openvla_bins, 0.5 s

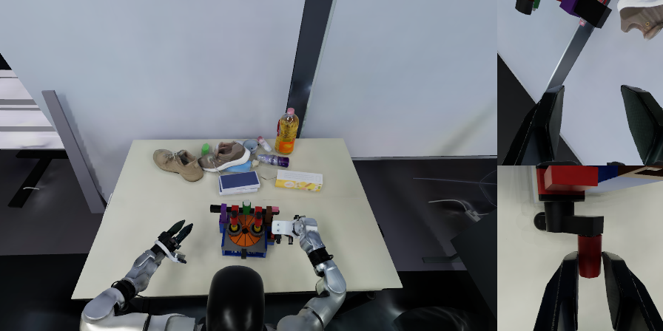R 149 258 998, -27 34 90, 5 -93 36, 17. L -211 201 862, 61 -59 52, -70 -10 71, 44. Camera 987, 3 -66 -75

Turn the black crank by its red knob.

128 133 141 128 128 128 38 128 128 128 128 128 128 131
